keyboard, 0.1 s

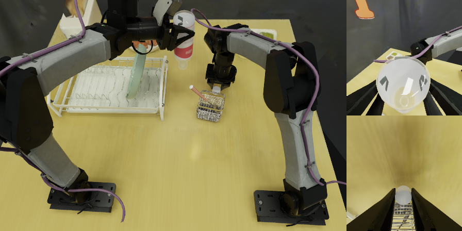R 152 668 481, 0 100 -1, 98 0 -21, 31. L 24 401 498, 91 26 34, 35 -1 -94, 56. Camera 710, -3 88 47, 100 3 0

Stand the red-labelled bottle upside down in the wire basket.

R> f2 x31 L> x11
